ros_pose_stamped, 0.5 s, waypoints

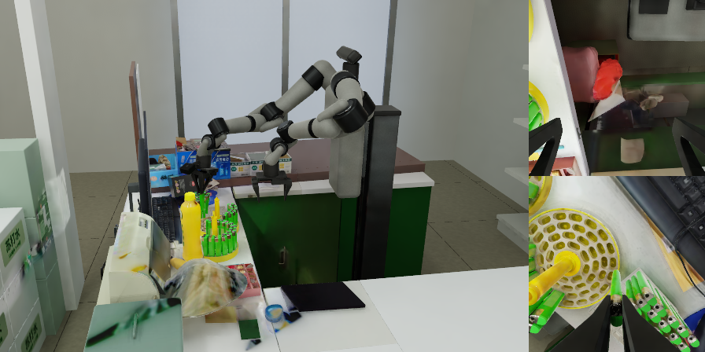R 546 47 140, 12 17 -98, 79 -61 -1, 9. L 296 185 154, -3 1 -100, -100 -1 3, 89. Camera 501 1795 830, -10 -93 -34, -99 11 0
right_pose: {position: {x: 0.5462, y: 0.0472, z: 0.1401}, orientation: {x: -0.893, y: -0.437, z: -0.092, w: 0.048}}
right_gripper: {position: 0.0089}
left_pose: {position: {x: 0.2957, y: 0.1848, z: 0.1536}, orientation: {x: 0.710, y: -0.704, z: -0.014, w: 0.007}}
left_gripper: {position: 0.0894}

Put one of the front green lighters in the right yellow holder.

right_pose: {position: {x: 0.5474, y: 0.0542, z: 0.1277}, orientation: {x: -0.891, y: -0.440, z: -0.101, w: 0.054}}
right_gripper: {position: 0.0021}
